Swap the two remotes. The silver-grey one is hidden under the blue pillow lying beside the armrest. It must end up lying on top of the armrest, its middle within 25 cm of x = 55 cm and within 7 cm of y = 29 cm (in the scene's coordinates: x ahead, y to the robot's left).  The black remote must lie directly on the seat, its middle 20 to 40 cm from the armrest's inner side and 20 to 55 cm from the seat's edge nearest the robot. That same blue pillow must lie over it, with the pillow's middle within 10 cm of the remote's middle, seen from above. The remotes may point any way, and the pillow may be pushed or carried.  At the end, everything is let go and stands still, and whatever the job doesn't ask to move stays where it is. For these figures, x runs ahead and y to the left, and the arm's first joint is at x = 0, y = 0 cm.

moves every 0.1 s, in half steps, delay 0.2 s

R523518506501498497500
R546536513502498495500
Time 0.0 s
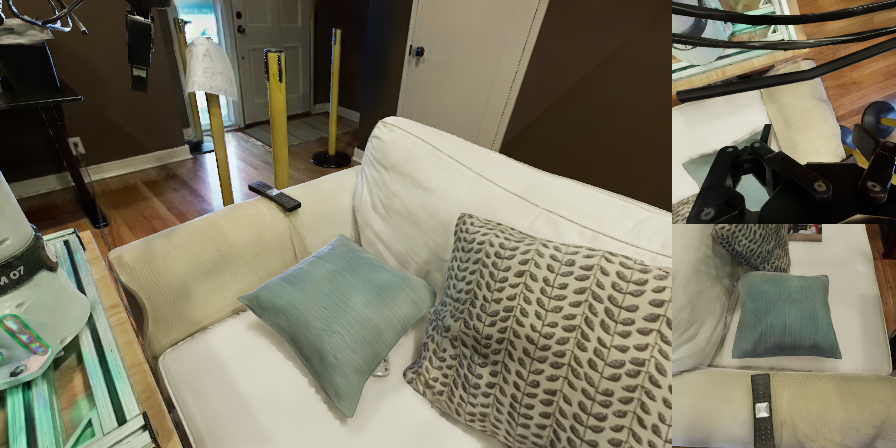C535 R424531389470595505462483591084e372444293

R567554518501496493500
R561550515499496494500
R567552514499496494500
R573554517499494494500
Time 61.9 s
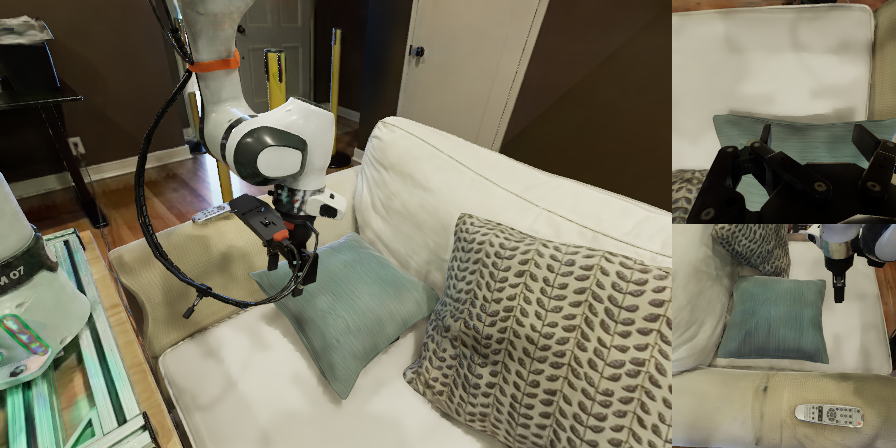C535 R481619368484598486436501577084e447452350

hold
hold
hold
hold
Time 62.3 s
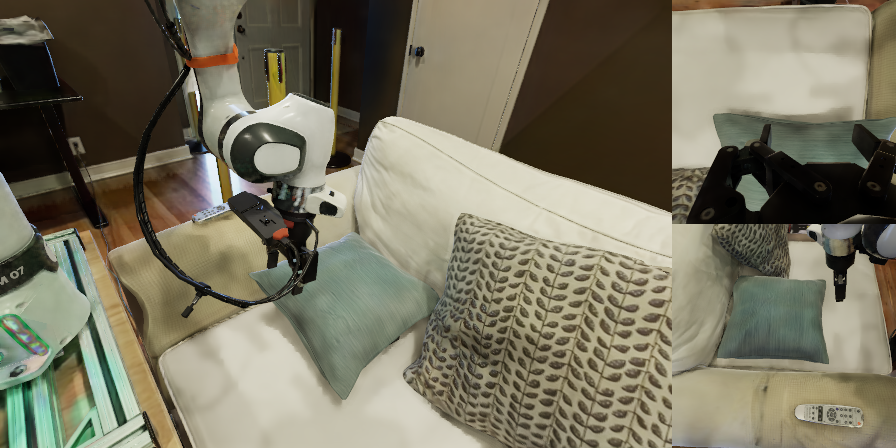C535 R481617368485598487436500577084e446451349

hold
hold
hold
hold
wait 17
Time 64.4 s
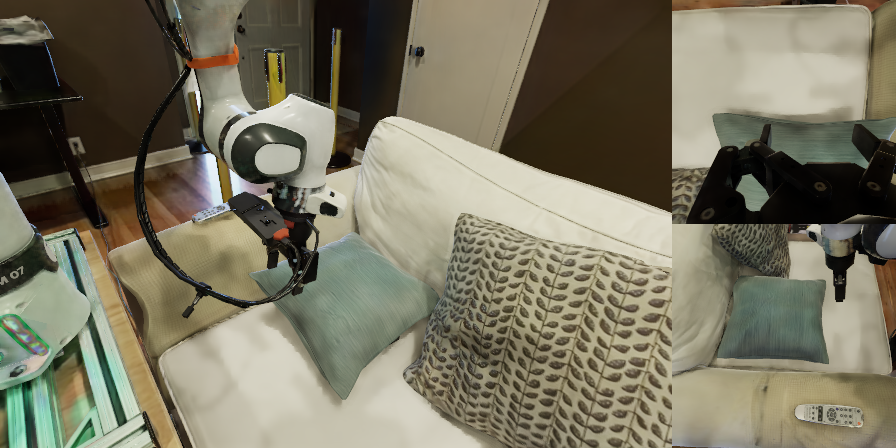C535 R481618368485598487436500577084e446452349

done
